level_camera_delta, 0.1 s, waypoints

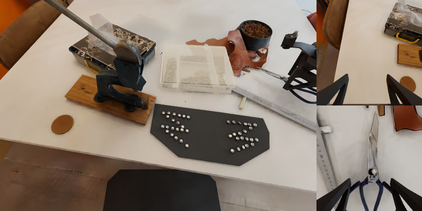R 407 332 283, -9 99 7, 60 0 80, 66. L -428 204 192, 13 67 73, 99 -1 -17, 64. Base. Camera 383, 0 87 50, 100 0 0

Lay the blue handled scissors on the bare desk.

R491470469503499502491 L500500500501500500500 B500500499
